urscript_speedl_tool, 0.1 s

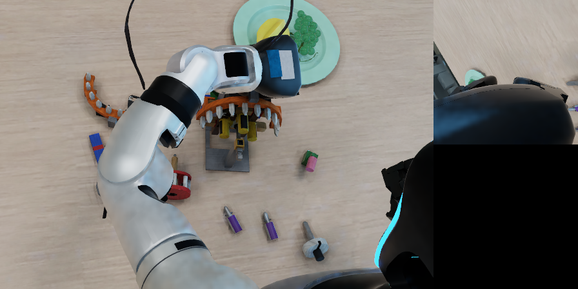R 393 545 217, 20 79 58, -37 61 -70, 22, tips -33 71 132, -34 98 125, -59 42 53. L 165 553 362, -13 98 18, 99 12 5, 13, tips 23 74 116, 24 95 119, 54 44 49. Camera 728, 17 89 42, 98 -19 0

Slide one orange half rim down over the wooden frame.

speedl(in_tool([0.000, 0.000, 0.000, 0.00, 0.00, 0.00]), a=5) # right
rq_move(180) # right
set_thumb([0.000, 0.000, 0.000]) # right
set_index([0.000, 0.000, 0.000]) # right
set_middle([0.000, 0.000, 0.000]) # right
speedl(in_tool([-0.001, 0.036, 0.003, 0.52, 0.02, 0.10]), a=5) # left
rq_move(255) # left
set_thumb([0.000, 0.000, 0.000]) # left
set_index([0.000, 0.000, 0.000]) # left
set_middle([0.000, 0.000, 0.000]) # left
